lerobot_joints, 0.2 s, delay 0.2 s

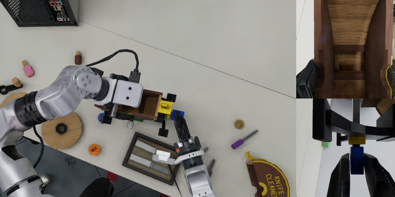R joints -36 -53 65 -22 -46 29 -14, 329 -30 134, 79 61 4, -14 12 98, 14. L joints -87 71 -55 -11 -46 50 -59, 306 80 189, 20 -57 -80, -98 -15 -14, 62. Camera 105 -38 942, 28 11 -95, 37 -93 0
{"right_j1.pos": -36.4, "right_j2.pos": -53.1, "right_j3.pos": 64.6, "right_j4.pos": -22.1, "right_j5.pos": -46.5, "right_j6.pos": 29.1, "right_j7.pos": -13.7, "right_grip.pos": 17, "left_j1.pos": -87.1, "left_j2.pos": 71.0, "left_j3.pos": -54.7, "left_j4.pos": -10.9, "left_j5.pos": -45.7, "left_j6.pos": 50.0, "left_j7.pos": -58.9, "left_grip.pos": 76}

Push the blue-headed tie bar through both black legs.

{"right_j1.pos": -36.7, "right_j2.pos": -52.4, "right_j3.pos": 65.3, "right_j4.pos": -22.7, "right_j5.pos": -47.6, "right_j6.pos": 29.6, "right_j7.pos": -12.8, "right_grip.pos": 0, "left_j1.pos": -87.1, "left_j2.pos": 71.0, "left_j3.pos": -54.7, "left_j4.pos": -10.9, "left_j5.pos": -45.7, "left_j6.pos": 50.0, "left_j7.pos": -58.9, "left_grip.pos": 27}
